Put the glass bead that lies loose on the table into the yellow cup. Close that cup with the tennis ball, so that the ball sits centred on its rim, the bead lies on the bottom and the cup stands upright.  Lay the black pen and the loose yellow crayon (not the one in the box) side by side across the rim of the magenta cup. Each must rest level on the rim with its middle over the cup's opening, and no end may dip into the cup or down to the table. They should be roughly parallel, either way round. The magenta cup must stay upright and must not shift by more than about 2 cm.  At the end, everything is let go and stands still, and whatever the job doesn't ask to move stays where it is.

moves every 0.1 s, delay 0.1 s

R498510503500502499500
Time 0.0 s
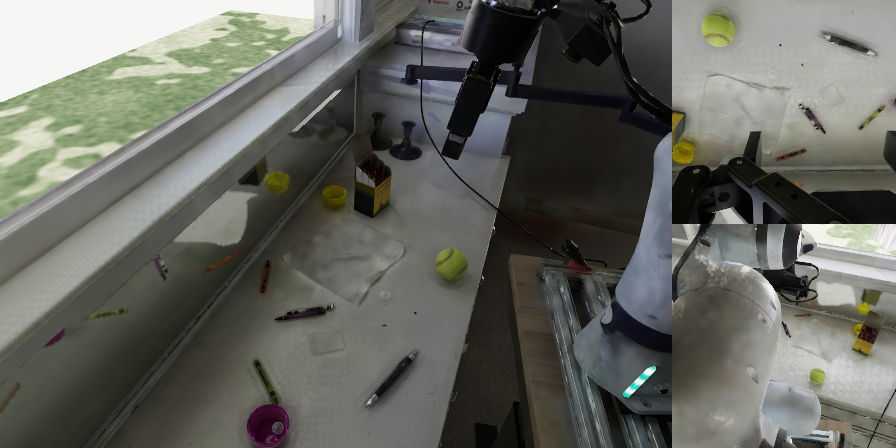C539 R538571375485599508461501408088e666513346

R496521506499504499500
R492534510499506498491
R490543514498508498491
R489547516498509497493
R488548517498509497494
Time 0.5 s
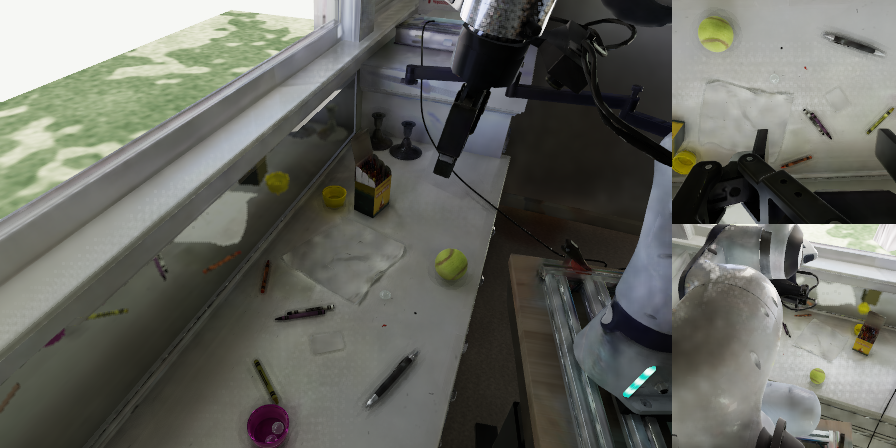C539 R537580377486599507458501409079e663511346

R487548517498510497494
R487547516498510497500
R488547516497510497495
R488547516497510497495
R488547516497510497500
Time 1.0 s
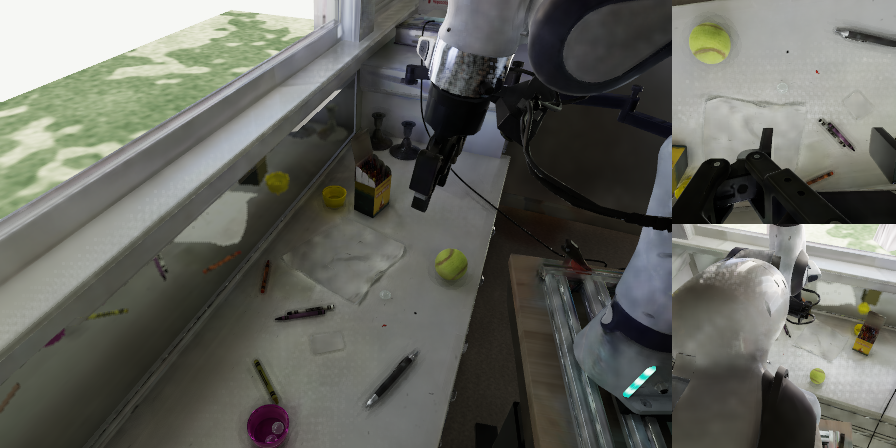C539 R534598382490599506449500414070e653505347

R487548516497510497494
R487549516497510497494
R487549516497510497495
R487549516497510497494
R487550516497510497494
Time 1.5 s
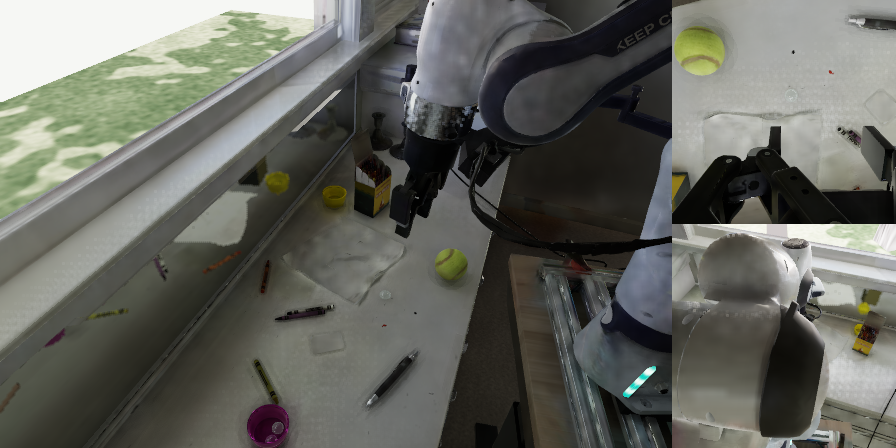C539 R530615387493600505440500420061e637499351

R487549516497510497495
R486550516497510497495
R485550516497510497495
R485547516497510497500
R486536513498508497500
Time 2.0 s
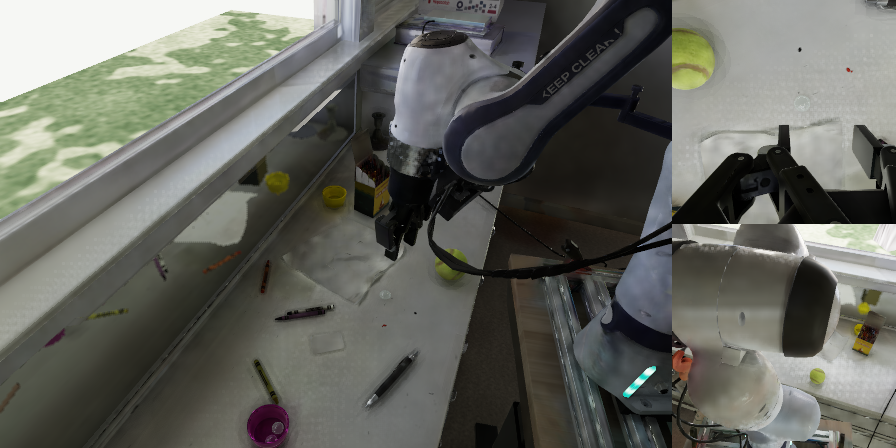C539 R528632391496600503432500426050e619496357

R487531512498507498494
R487526511498506498494
R488523511498506499495
R489520510499505499500
R490518509499505499500
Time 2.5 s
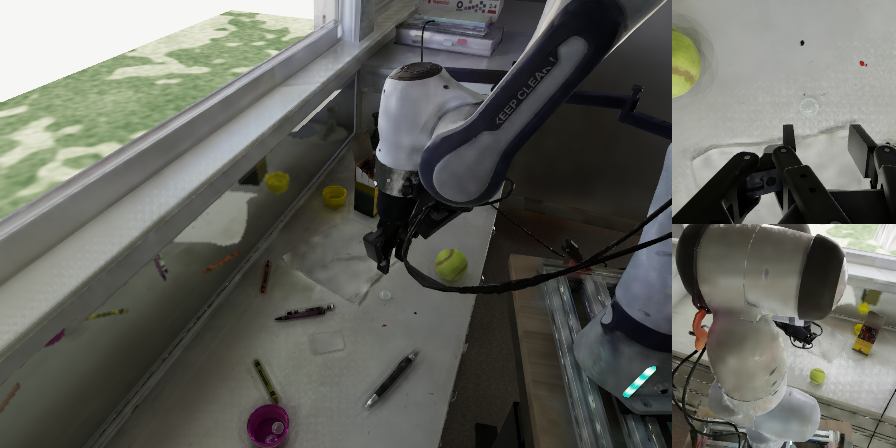C539 R525642394499600501428500431044e605497363

R491515508499504499500
R492513508499504499500
R493512508499504500500
R493512507499504500500
R493512507499504500500
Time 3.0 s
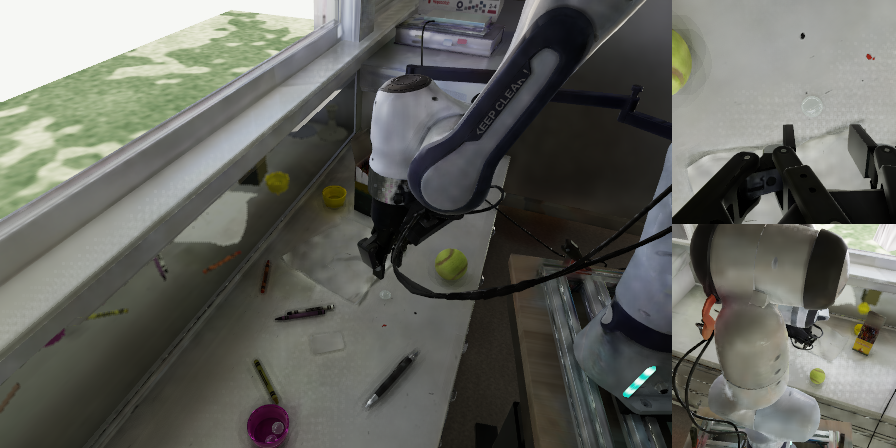C539 R524647396500600501426501433044e599498365

R494509506500503500500
R494506505500503500500
R495504505
R495502505
R495502505
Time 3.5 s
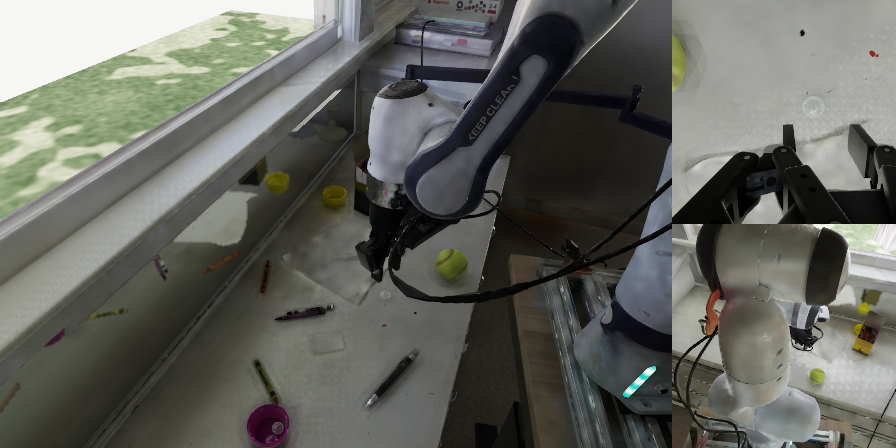C539 R523649396501600500425501434044e596499366

R496502504
R497502504
R498502503
R499501502
hold
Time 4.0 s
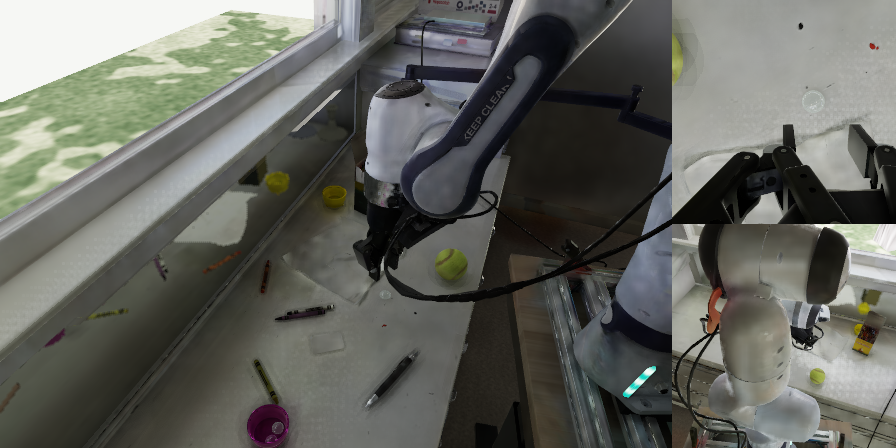C539 R522649397500600500424501435044e595500367

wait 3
R503507496
R505514492
R506521491
R507524490
R505523491
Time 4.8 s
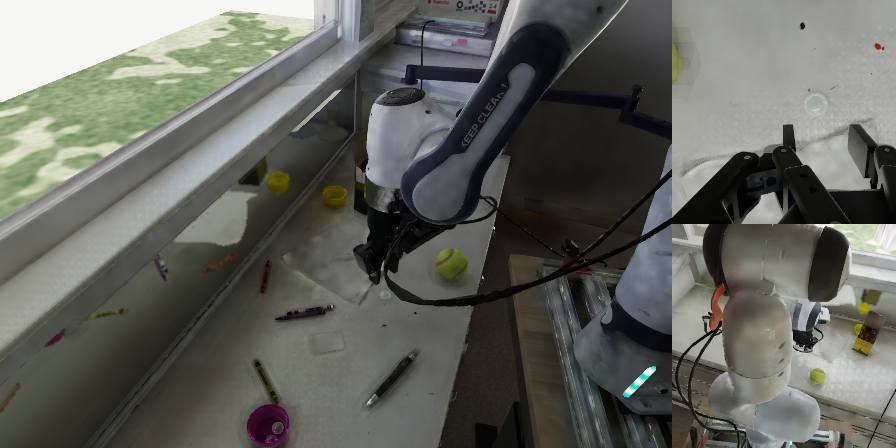C539 R523653397500600501424500435044e593501368

R504520491
R502516492
R502513492
R502511492
R501510492
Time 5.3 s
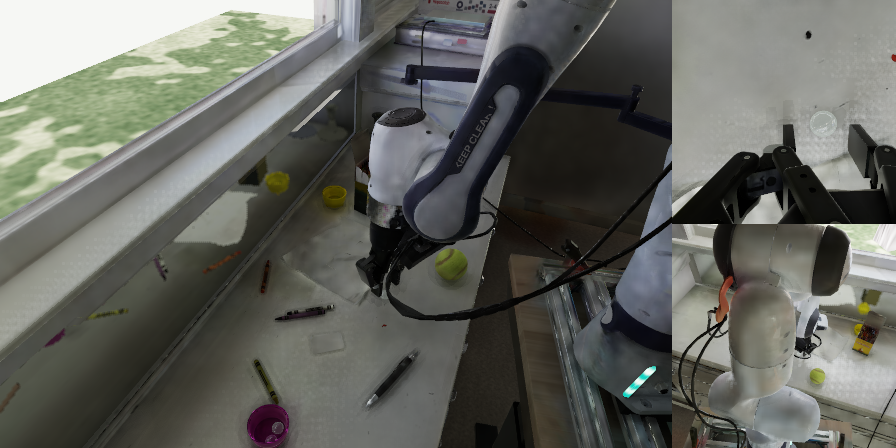C539 R524659396500600500424501435044e587503370

R501509493
R501508493
R501506494
R500503494
R500501494
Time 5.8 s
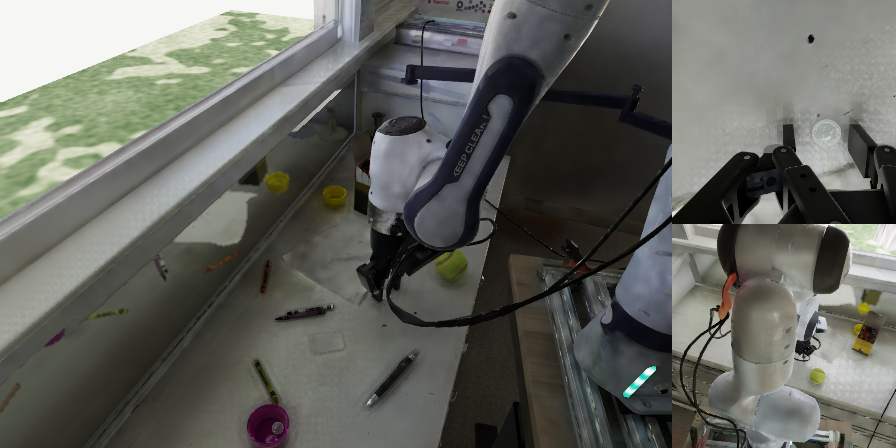C539 R525662396501600500424501435044e585504371

R500500494
R499500494
R499500494
R500500495
R501500496
R501500498
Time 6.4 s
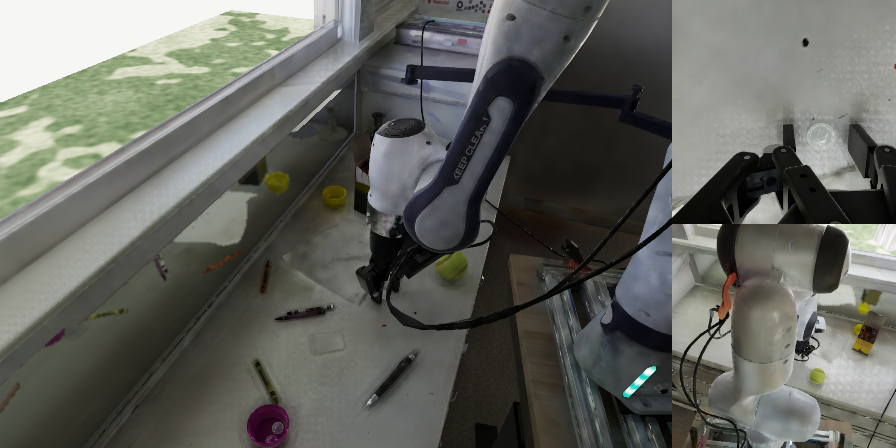C539 R524662395500600500424501435044e584504371

hold
hold
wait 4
R501499501500500500460
R501499501500500500460
R501499501500500500460
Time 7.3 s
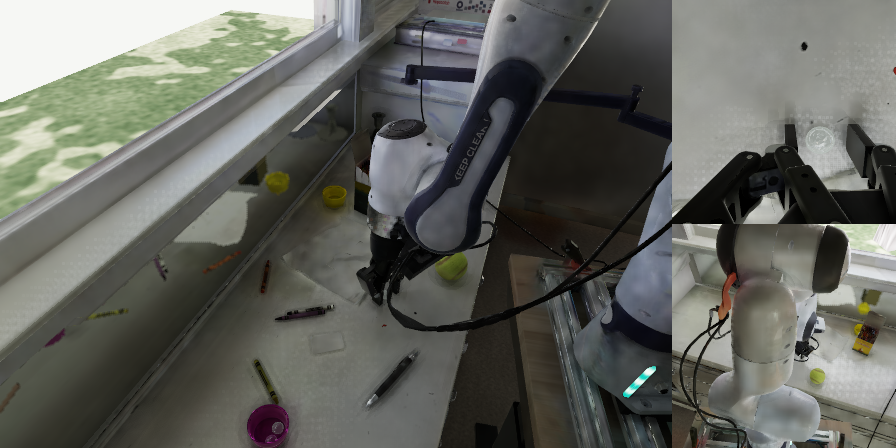C539 R524663394500600500424500435037e584504371

R501500501500500500468
R502500500500500500477
R501500500500500500480
R501500500500500500480
R501500500500500500480
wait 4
R501488500500501500490
R501476500501503501490
R497461509503508502490
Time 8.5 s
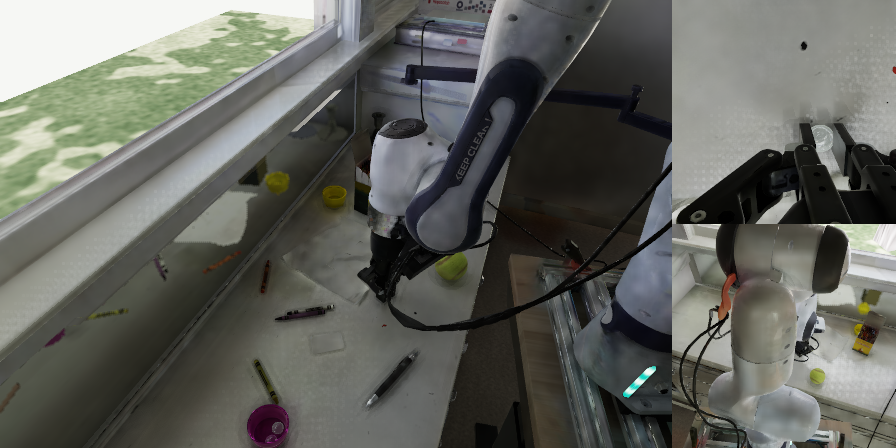C539 R524662394500600501424500435020e586504371

R494449517505512503490
R490454528508517504490
R488465535511520505490
R487478540512522504490
R484488545512524504490
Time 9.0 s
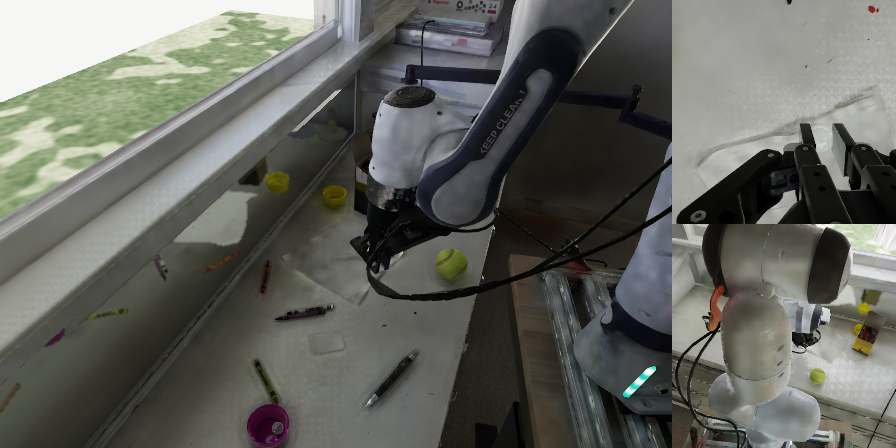C539 R521649402495599510413500450020e595500368

R485493536508517503490
R480495539509517504490
R477497543510519504490
R480500535508515503490
R478500539509516503490
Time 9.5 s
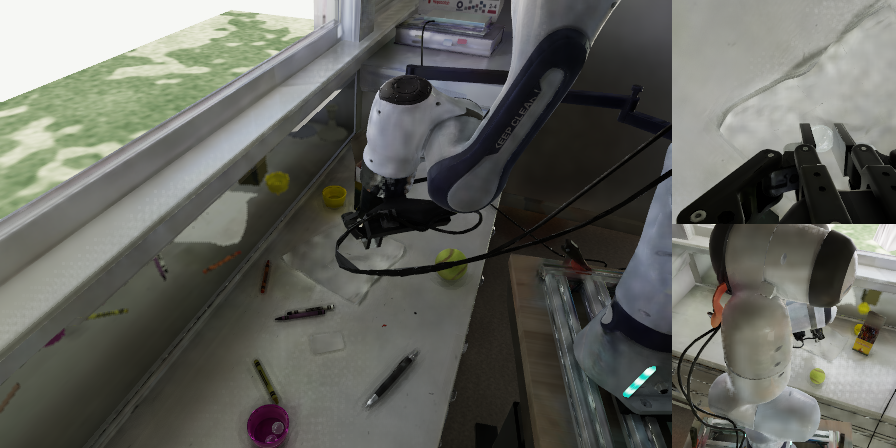C539 R517646415493597523404500473020e594500370

R476500542510518503490
R478500535509514502490
R478500539510516502490
R478499543511518502490
R477498550513522503490
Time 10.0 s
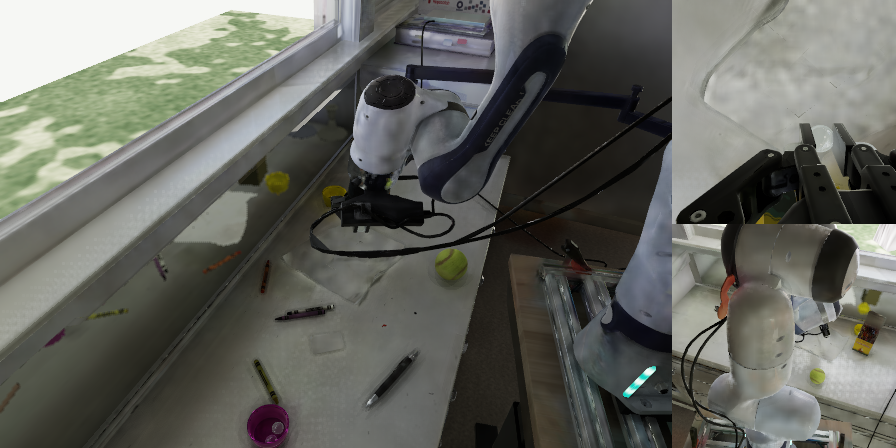C539 R512645426494594533400496493020e589503373

R476498554514523503490
R476498556516522502490
R477499557517519500490
R479499550515515499490
R479499551515514498490
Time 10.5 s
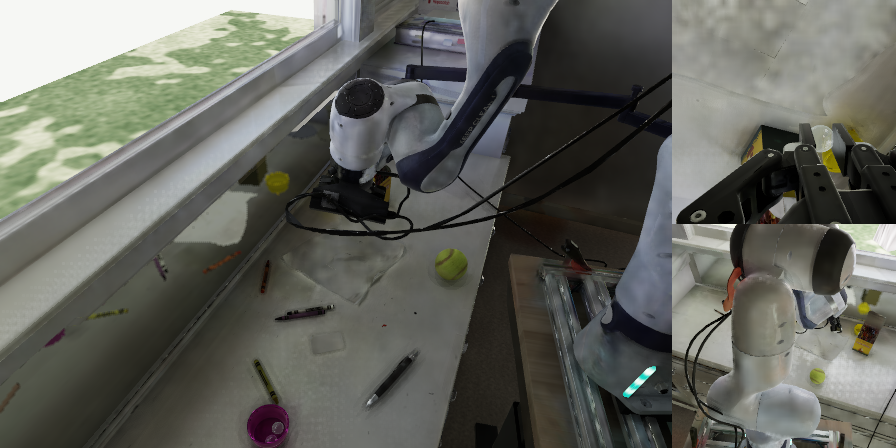C539 R508644442501588547402490520020e581507375

R481498551516513497490
R481498549516512497490
R483498538512508497490
R485499533511507497490
R487498530510507497490
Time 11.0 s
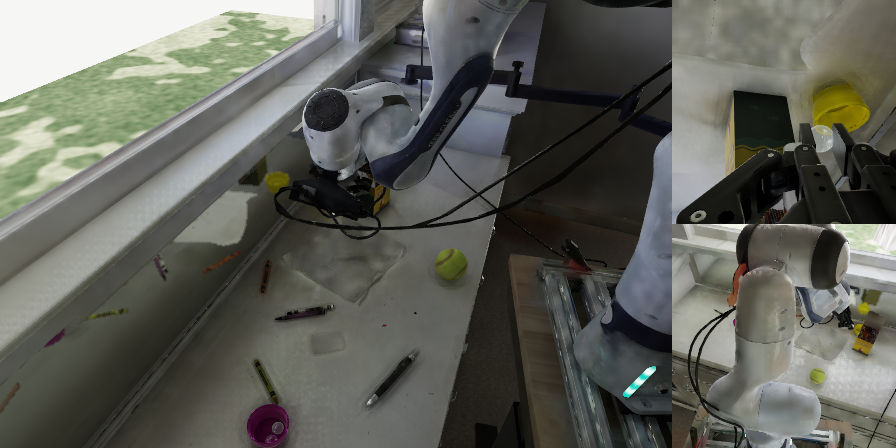C539 R504644456510581558406488533020e572512376

R488497529510506498490
R488496526509505498490
R489496523508504498490
R490496521508504498490
R490496519507503498490
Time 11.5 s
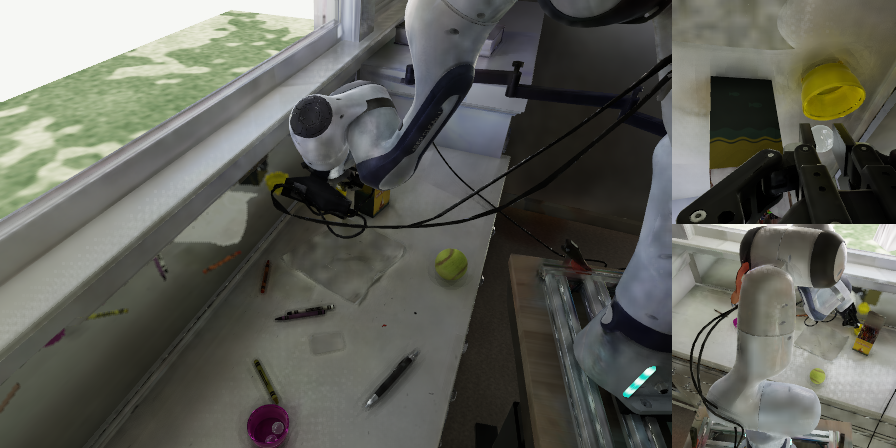C539 R503644463515577562409486539020e567516377

R491496518507503497490
R491496518507503497490
R491496515506502498490
R491496512505501498490
R492496509505501498490
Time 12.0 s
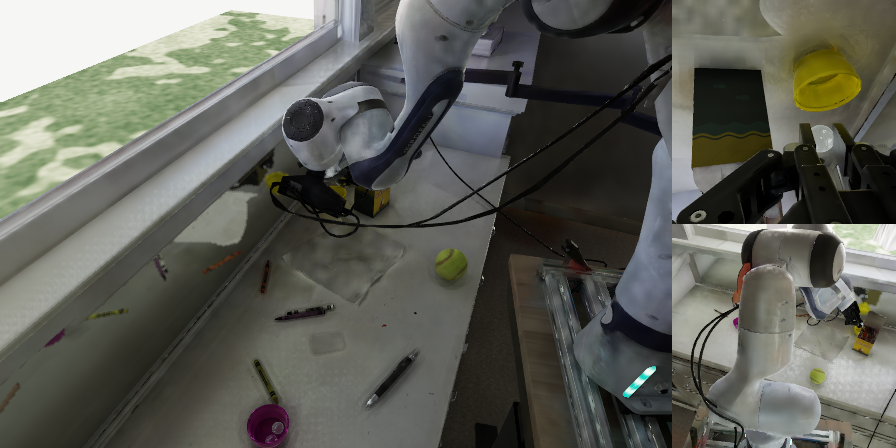C539 R502644467518574565410485541020e565518377

R493496508504501498490
R493495507504500498490
R493495507504500498490
R494496506503500498490
R495498504
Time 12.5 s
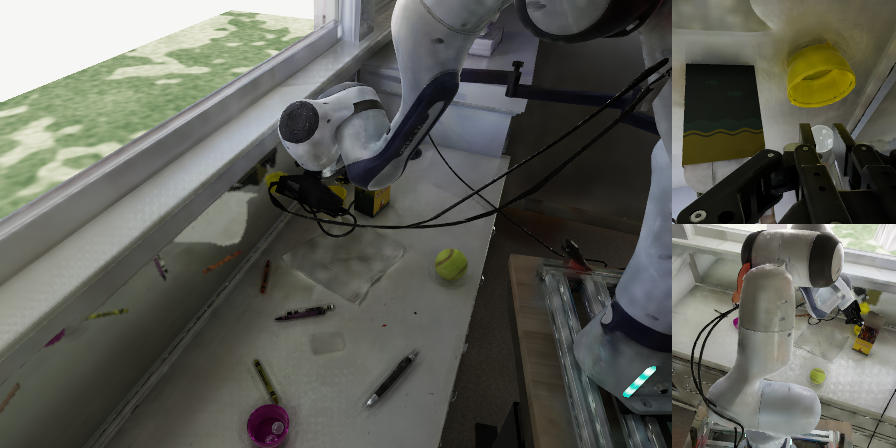C539 R501643468519572566410485542020e564519377

R498500503
hold
hold
hold
hold
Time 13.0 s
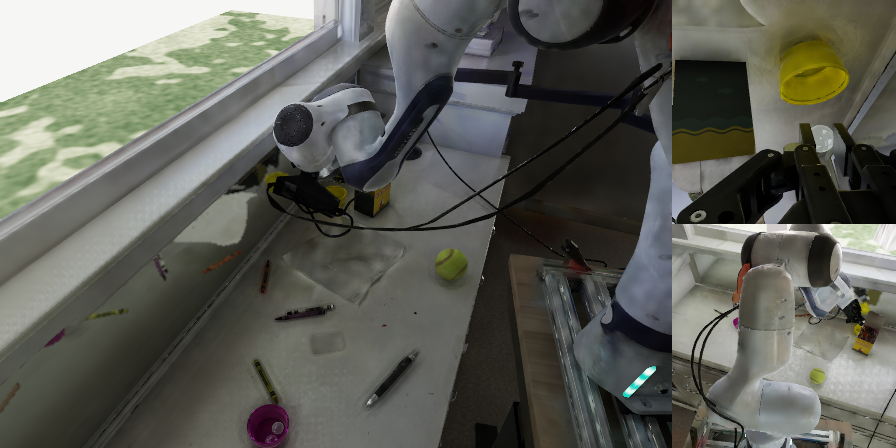C539 R500643469520571568410485541020e562520376

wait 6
R499507501
R499513503
R498518504
R497520506
R495520507
R494518508
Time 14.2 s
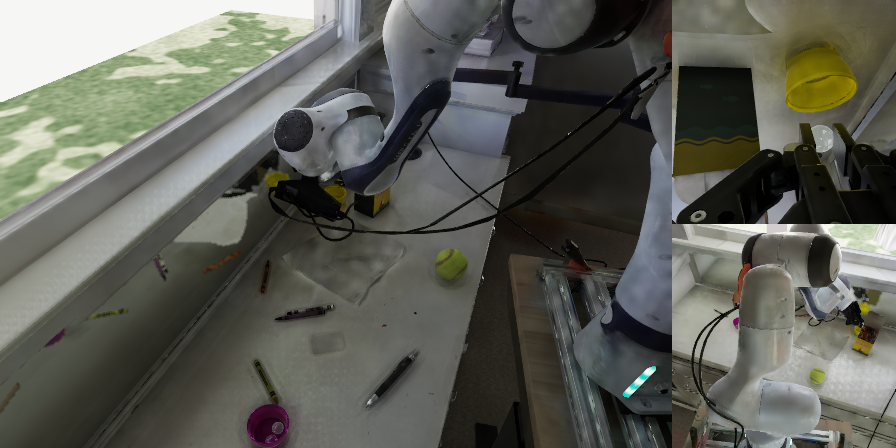C539 R501646469521571568410487542020e561522377

R493517508
R493516508
R494512507
R494512506
R495511505
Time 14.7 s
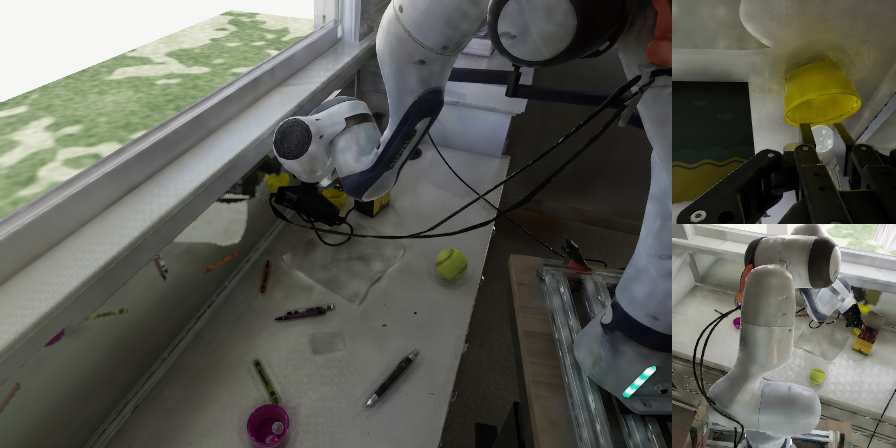C539 R500650470521571568410487542020e559525378

R495510504
R495508504
R495507504
R495506504
R497505503
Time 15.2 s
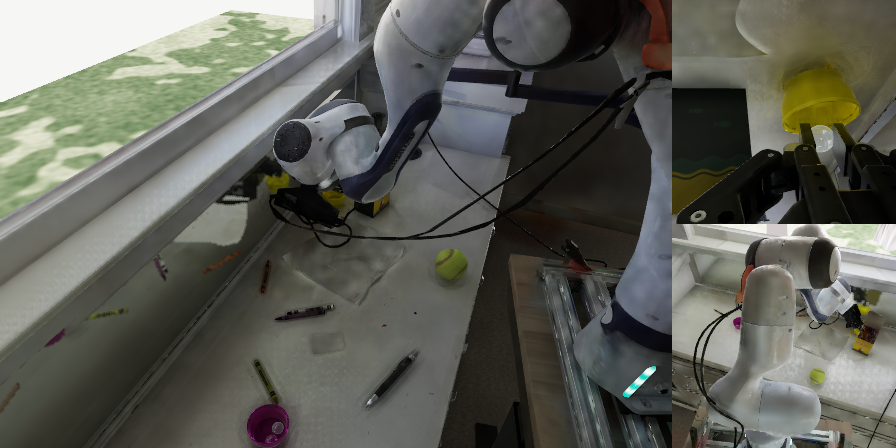C539 R500651471521571568410486542020e558526378

R498504502
R499502501
hold
hold
hold
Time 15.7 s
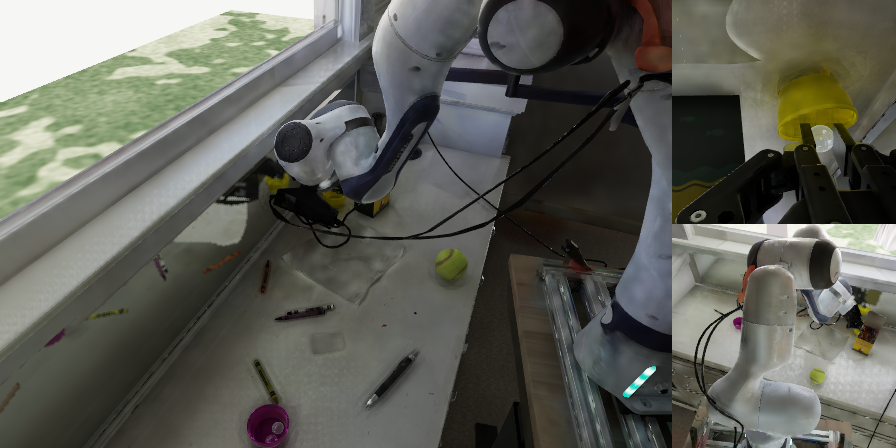C539 R499653472520571567410486541020e557527379

hold
hold
R500500499500500500514
R500500499500500500509
R500500499500500500509
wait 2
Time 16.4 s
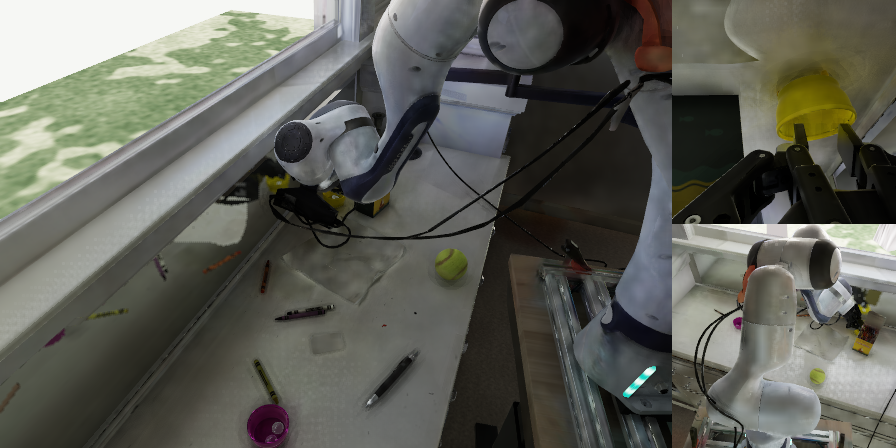C539 R499653472519571567410485541029e557527379

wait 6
R501496499
R500493497
R500486495
R500479493
R501476488498500500500
R504476483
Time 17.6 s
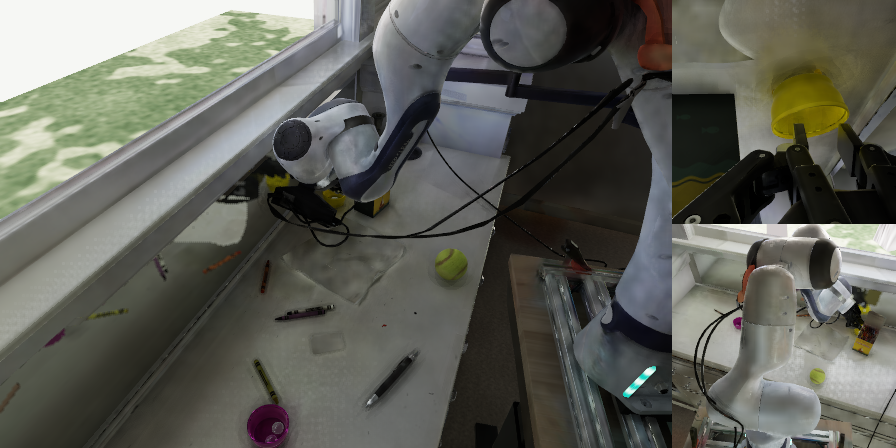C539 R498651471518571568410484541029e558526378

R508479476496500499500
R512482472495500499500
R514483469494500498500
R515484468494500498500
R519485465493500498500
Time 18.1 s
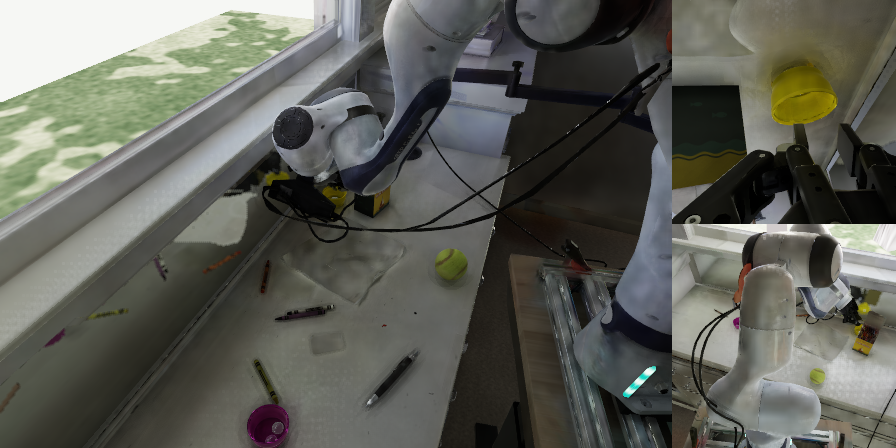C539 R497645466516573566410483541029e562520377

R524488462491499498500
R532490458489499499500
R538492454488498499500
R535493460489498500500
R538494460486496501516
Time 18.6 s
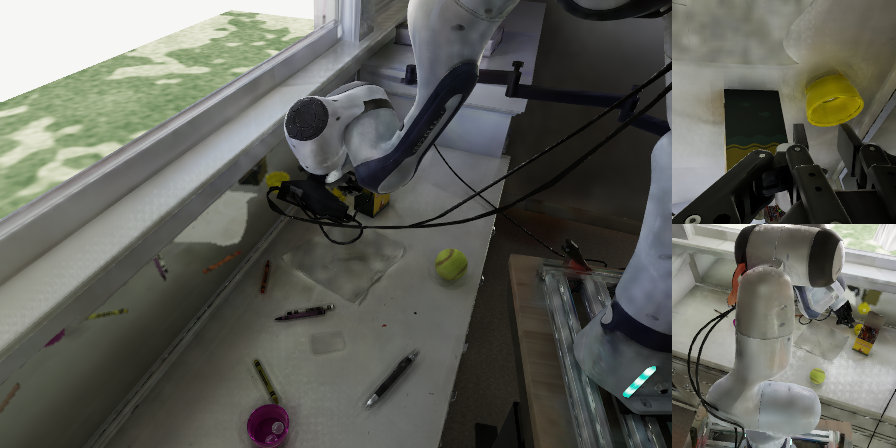C539 R503643455515578561410486540029e570513375

R542495461483494501516
R544496463481493501514
R548496465481493502516
R549496465481493502511
R550496464482493502509
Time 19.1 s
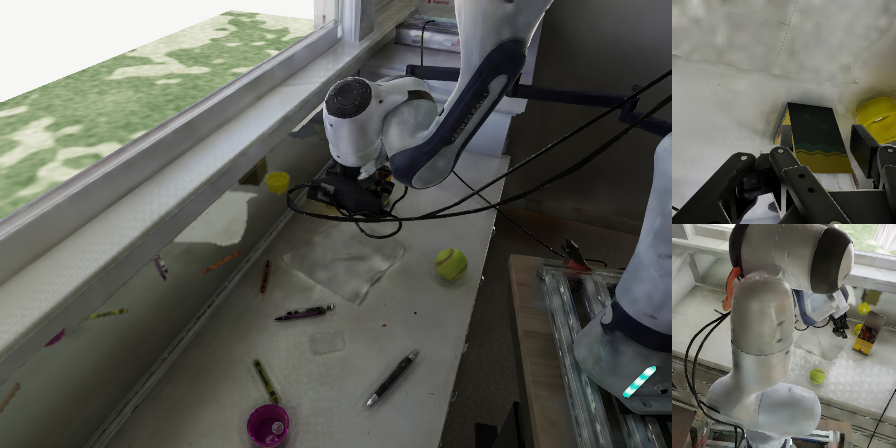C539 R516643445511587547407492536052e582506374

R540496469485494502500
R539496468486494502511
R540496467485494503511
R544497466484493503508
R538496471487494503500
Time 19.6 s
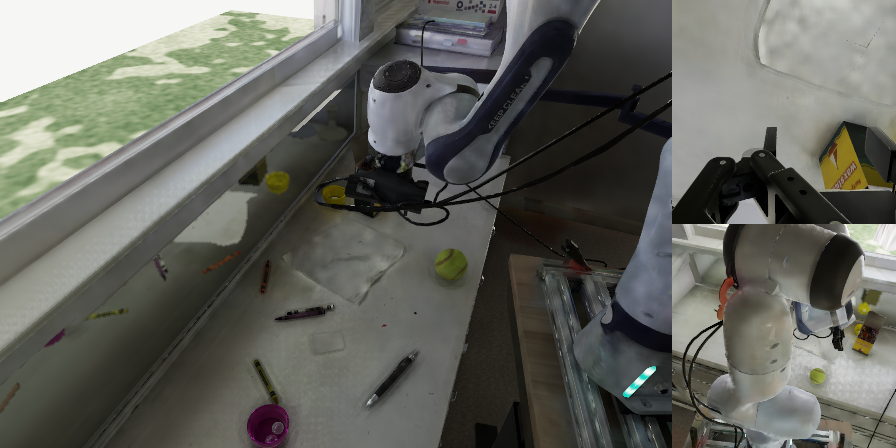C539 R530643437508594532405497531067e595501373

R539496472487494503510
R541496470486494503511
R543497469485494503509
R537497473487494504500
R533497474488495504511
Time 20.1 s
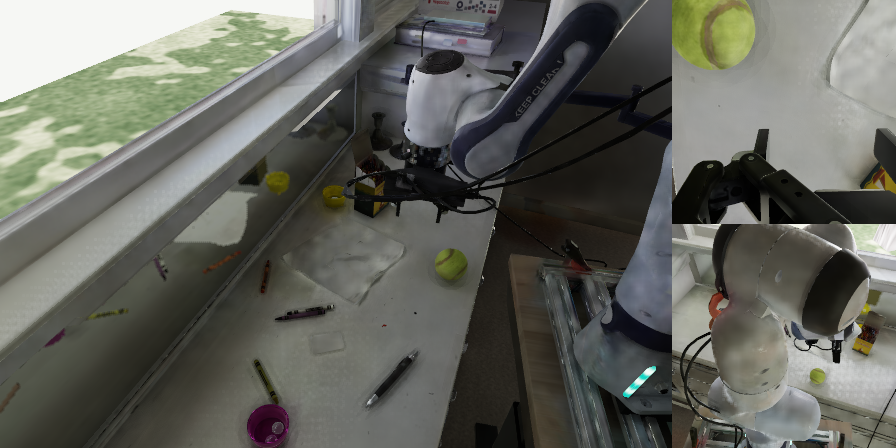C539 R544643429505598518403500524078e607498370

R529497475489495503511
R526497477489496503509
R524497478490497502500
R520497480491497502500
R517498482492497502500
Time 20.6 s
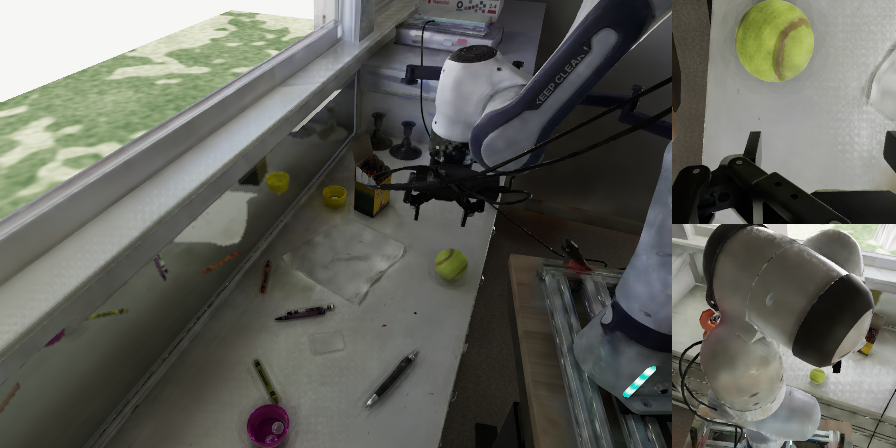C539 R553643425502600509402500520088e617497368

R515498483493498501500
R513499484493498501500
R513499484493498501500
R513499484493498501500
R511499486494499501500
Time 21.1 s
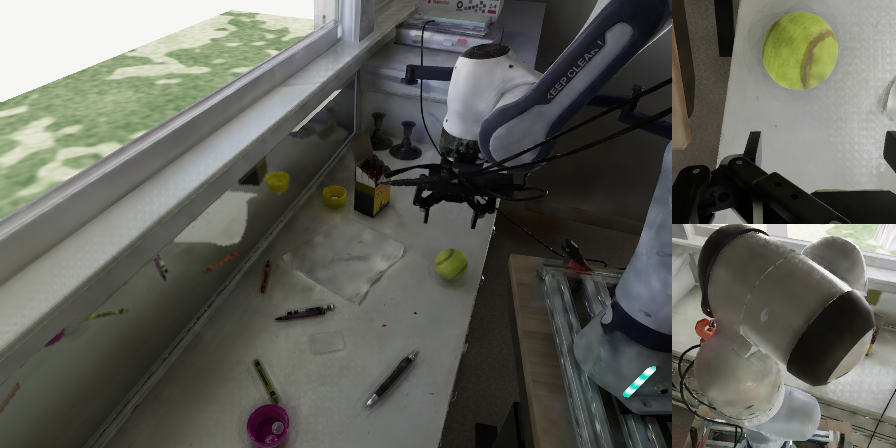C539 R557643422502600505402501517088e621497367

R508499487494499502500
R506499489495500502500
R505499490495500501500
R504499490496500501500
R504499490496500501500
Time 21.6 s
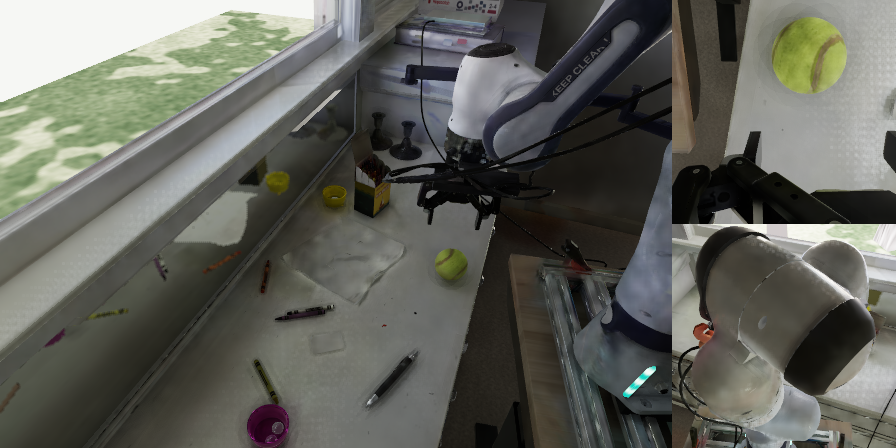C539 R559643421501600503401501517088e624497367

R503499492496500501500
R501499494
R500499496
R498500498
R498500499
